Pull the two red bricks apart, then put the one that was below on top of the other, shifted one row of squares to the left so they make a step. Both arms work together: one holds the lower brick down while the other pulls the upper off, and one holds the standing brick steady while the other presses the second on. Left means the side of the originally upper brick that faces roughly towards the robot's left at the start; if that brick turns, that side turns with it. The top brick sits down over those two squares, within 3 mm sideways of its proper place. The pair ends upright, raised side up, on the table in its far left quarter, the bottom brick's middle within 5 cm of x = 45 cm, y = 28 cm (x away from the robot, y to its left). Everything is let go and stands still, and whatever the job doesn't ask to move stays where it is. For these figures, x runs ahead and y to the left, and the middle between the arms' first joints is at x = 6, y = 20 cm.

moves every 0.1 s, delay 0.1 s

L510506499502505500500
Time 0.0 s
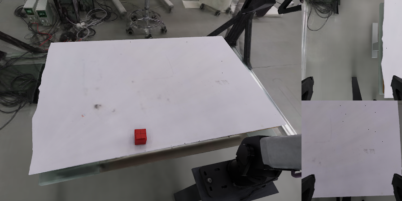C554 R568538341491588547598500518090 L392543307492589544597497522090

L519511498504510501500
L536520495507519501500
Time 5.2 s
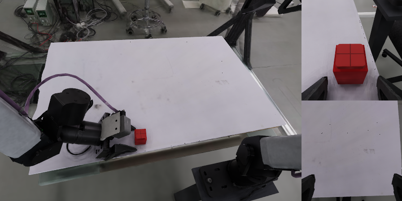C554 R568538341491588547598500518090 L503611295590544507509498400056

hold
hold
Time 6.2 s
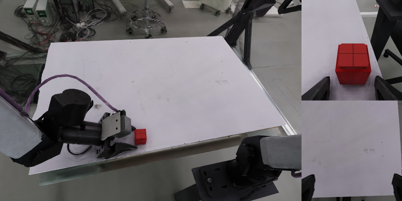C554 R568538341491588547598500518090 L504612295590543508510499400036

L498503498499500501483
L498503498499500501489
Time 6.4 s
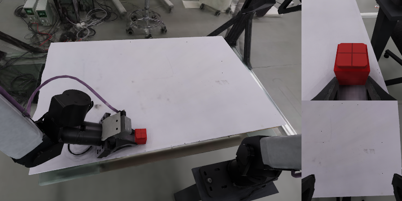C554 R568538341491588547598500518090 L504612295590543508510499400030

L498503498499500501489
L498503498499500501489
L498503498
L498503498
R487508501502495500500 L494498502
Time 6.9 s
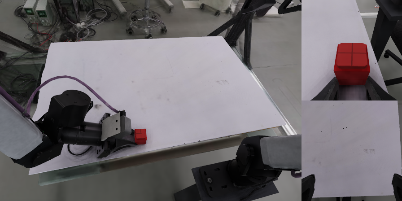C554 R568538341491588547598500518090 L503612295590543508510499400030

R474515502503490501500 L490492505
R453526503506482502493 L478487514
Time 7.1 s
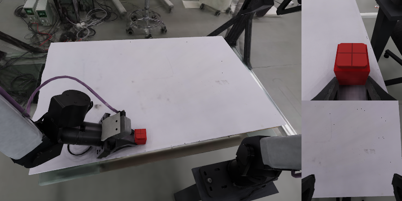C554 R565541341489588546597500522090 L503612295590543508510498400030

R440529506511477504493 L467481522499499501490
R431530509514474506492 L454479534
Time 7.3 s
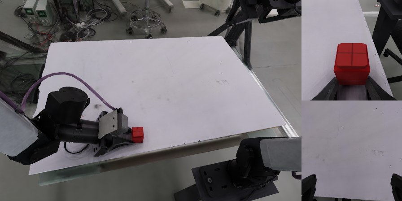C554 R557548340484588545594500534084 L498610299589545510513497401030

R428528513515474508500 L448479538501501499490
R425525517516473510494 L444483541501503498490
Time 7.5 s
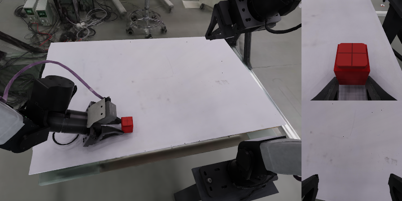C554 R546556339475586544588501548079 L489608307588546514518496402030

R424525517516473511500 L443484539502504498490
R422525517515472512493 L444487536502505498490
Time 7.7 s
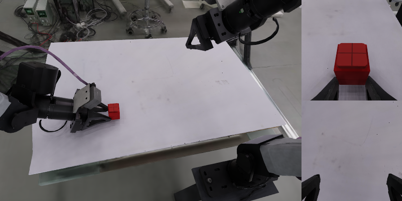C554 R535562340466583544580501559076 L479607316587546518521497402030

R420526516514470513495 L444489533501506498490
R419526516514469514494 L444496532499506497490
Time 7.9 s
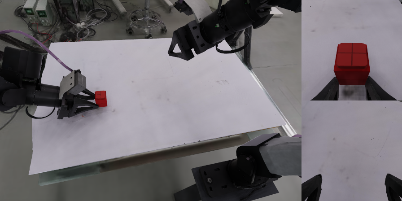C554 R524570341457580541571502570071 L469604325587545520523500403030

R418525514513469515500 L443502529497505497490
R417523511513468516494 L450506522496505496490
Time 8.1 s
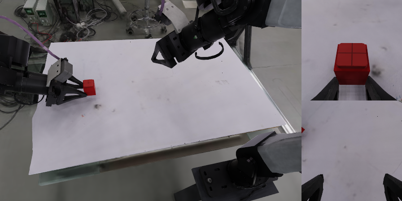C554 R513577343448577536560503580068 L458606334586546521523501403030

R416522509512467517500 L457506517497505496490
R416522507511466518494 L470506510497505495490
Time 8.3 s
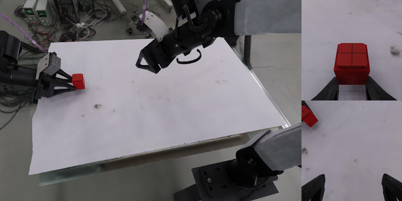C554 R501584344439573529547504588064 L450608340586547521524501403030

R416521505510466519500 L478506506498504495490
R413515506510465521500 L487504501498504494490
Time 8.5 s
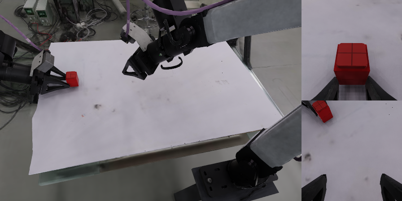C554 R490593344432571519533507594061 L445611342586547520522500403030

R412511505509465522500 L491503500499503494490
R421508502508467521500 L494502499499502496490
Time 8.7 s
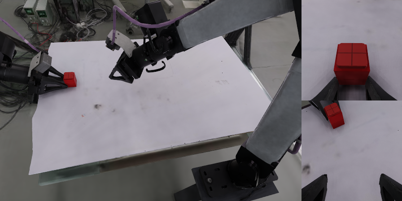C554 R477598346424564509517506598061 L444611343588545518521500402030

R432508497506470518500 L494503498498501497490
R448505493504474515500 L493510496496500501490
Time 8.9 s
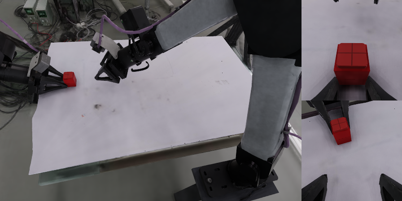C554 R466602347419558499503505600061 L444611343588543518520500402030

R459503492502478513500 L492517493494499503490
R472500491501483510500 L490523490492499506490
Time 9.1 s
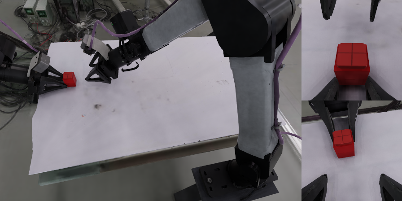C554 R460603348416554492492503600061 L444612343589543518520500402030

R480500491500487507500 L489530488490499509490
R488499491500491505500 L489529488490499509490
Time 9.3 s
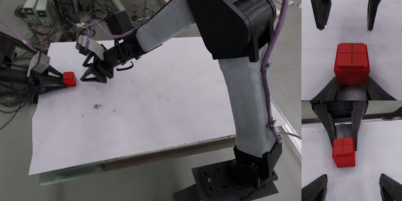C554 R457603348415551488487502599061 L444612343589542518520500402030

R492500492499493503500 L489528488491499509490
R495501492498494502500 L489528488491499508490
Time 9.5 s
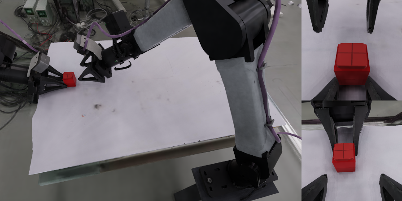C554 R456603347414550487485501599061 L444612343589542518519500402030

R496501493498495502500 L490528488491499508490
R496502493498496501500 L490528488491499508490
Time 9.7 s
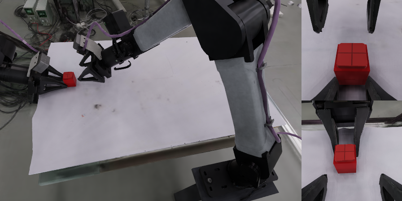C554 R455603347414549486484501599061 L444612343589542518519500402030

R497503493498496501500 L490528488491499509490
R497503494499497501500 L489528488491499509490
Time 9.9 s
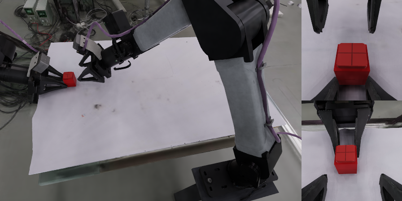C554 R455603347414549484483502599061 L444612343589542518519500402030

R498501496 L489528488490499509490
R499500498 L489528488491499509490
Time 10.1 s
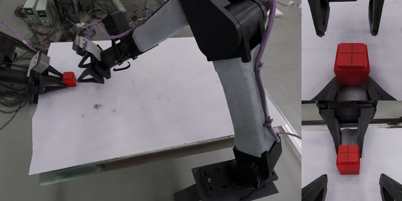C554 R455604346414549483482502598061 L444612343589542518519500402030

L490528488490499509490
L490528488490499508490
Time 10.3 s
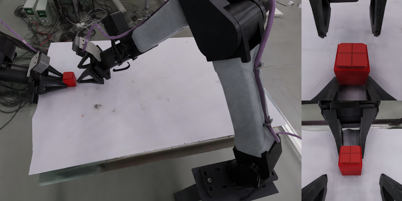C554 R455603345414548482481502598061 L444612343589542517519500402030

L489528488491499509490
R494502498 L489528488491499509490
R488504495500501500500 L490528488491499509490
R484505495 L490528488490499509490
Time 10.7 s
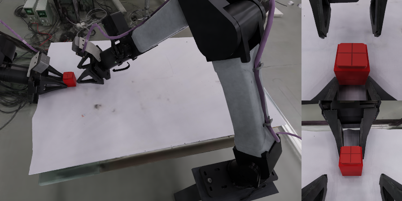C554 R454604344414548481480502598061 L444612343589542517519500402030

R482506496 L489528488490499509490
R486504502501504500487 L489528488491499509490
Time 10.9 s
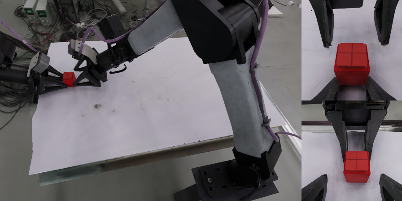C554 R450605342415548479478503597061 L444612343589542517519500402030

R491502506501505500487 L489528488490499509490
R496500508501505499493 L489528488491499509490
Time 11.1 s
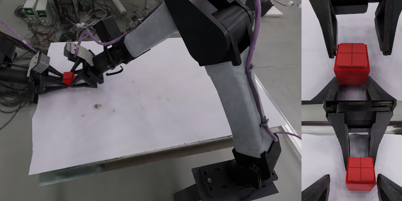C554 R449606341415548480478503598048 L444612343589542517519500402030

R498500508501504499500 L490528488491499509490
R498500507501504499500 L490528488490499509490
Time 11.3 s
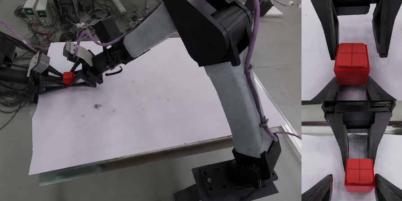C554 R448605342414547480479502598048 L444612343589542517519500402030

R499501506500504499500 L489528488491499509490
R500502505500504499500 L489528488491499509490
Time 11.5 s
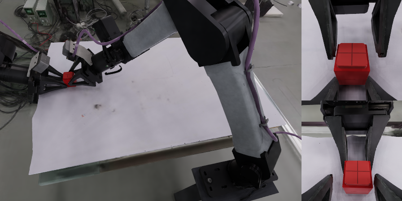C554 R448605342414548481479502598048 L444612343589542517519500402030

R500502505500503499500 L489528488490499509490
R500502503 L489528488491499509490
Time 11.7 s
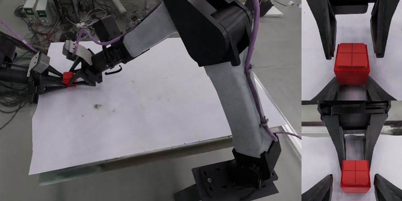C554 R448605343414548482481502598048 L444612343589542517519500402030

R500502502 L490528488491499509490
L490528488491499509490
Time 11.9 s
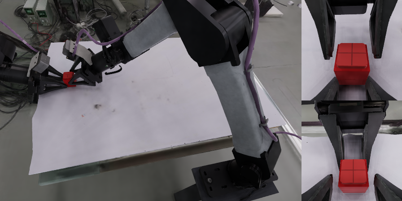C554 R448606343414549483482502598048 L444612343589542517519500402030

L489528488490499509490
L489528488490499509490
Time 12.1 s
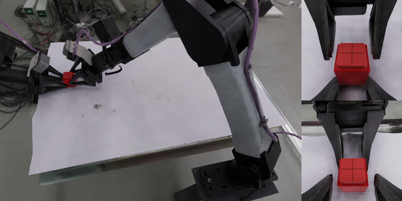C554 R448606343414549483482503598048 L444612343589542517519500402030

L489528488491499509490
R500499500500500500471 L490528488491499509490
R500499500500500501471 L489528488491499509490
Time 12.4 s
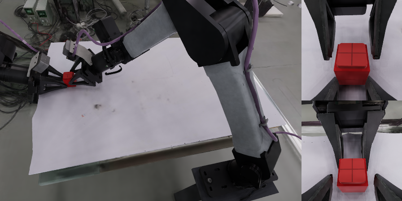C554 R448606343414549483482503598033 L444612343589542517519500402030

R500499500500500501485 L489528488490498509490
R500499500500500500489 L490528488491499509490
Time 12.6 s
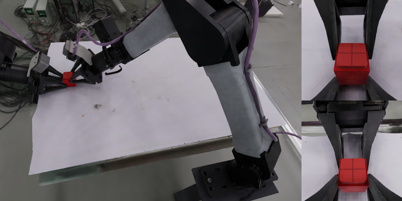C554 R448606343414549483482503598031 L444612343589542517519500402030

R500499500500500500489 L490528488491499509490
R500499500500500500489 L489528488491499509490
R500499500500500504490 L490528488491499509490
R501498500499500508490 L490528488491499509490
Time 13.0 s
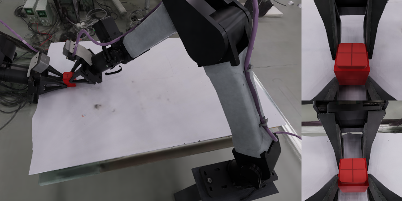C554 R448606343414548483482503598031 L444612343589542517519500402030

R501498500498500512490 L489528488491499509490
R501497500497499515490 L490528488490499508490
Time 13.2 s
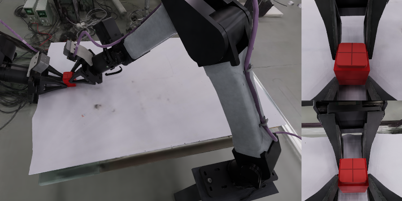C554 R448606343412545484483502599030 L444612343589542517519500402030

R501496498497498517490 L490528488490499509490
R501495498497498517490 L490528488490499509490
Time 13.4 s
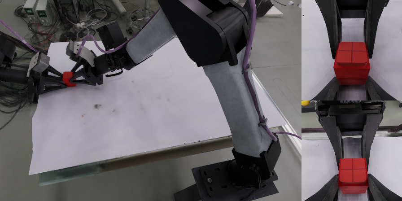C554 R448606343409538483482502598030 L444612343589542517519500402030

R501492498498498513490 L490528488491499509490
R501490498499498510490 L490528488491499509490
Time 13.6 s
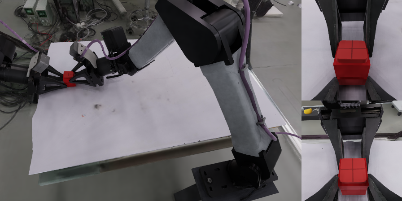C554 R448606343406531482482502598030 L444612343589542517519500402030

R501486499500499504490 L490528488490499508490
R500482499501499500490 L490528488491499509490
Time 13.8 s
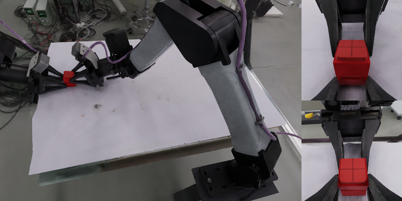C554 R448605343406529482483503598030 L444612343589542517519500402030

R500479498501498497490 L490528488491499509490
R500476499502499494490 L490528488491499508490
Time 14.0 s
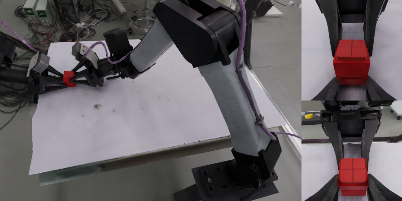C554 R448605343406530482482504598030 L444612343589542517519500402030

R501477500503499495490 L490528488490499509490
R501478500503499498490 L490528488490499509490
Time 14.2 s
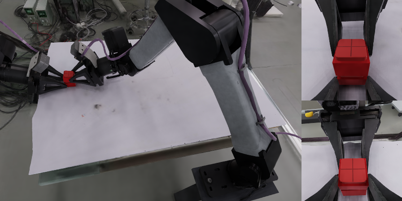C554 R449604343407533482482505598030 L444612343589542517519500402030

R500483500503499499490 L490528488491499509490
R500487500 L490528488491499508490
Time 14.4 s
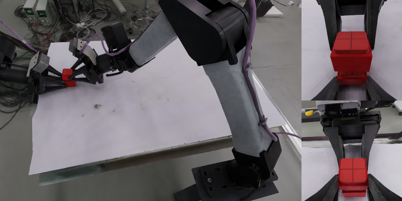C554 R449603343408534481482505598030 L444612343589542517519500402030

R500486501503500500490 L490528488490499508490
R499484501504500501490 L490528488490499509490
